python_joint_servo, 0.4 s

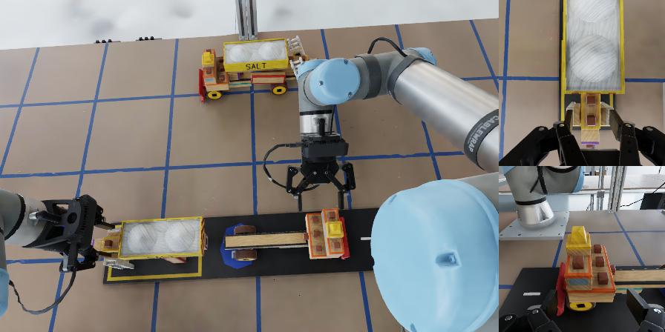R joints 98 -54 85 -63 -84 185, 388 -153 95, -85 -1 -52, -1 100 0, 88. L joints -66 -67 -136 -72 77 113, 328 305 148, 0 -25 -97, -100 -1 0, 54. Camera 197 -27 807, 40 4 -92, -3 -100 -6
right.servo_j([1.716, -0.947, 1.480, -1.105, -1.464, 3.223])
right.gripper.move(0.088)
left.servo_j([-1.151, -1.171, -2.370, -1.262, 1.342, 1.978])
left.gripper.move(0.054)

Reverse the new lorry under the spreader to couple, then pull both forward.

right.servo_j([1.718, -0.956, 1.513, -1.130, -1.463, 3.225])
right.gripper.move(0.087)
left.servo_j([-1.151, -1.187, -2.396, -1.224, 1.342, 1.978])
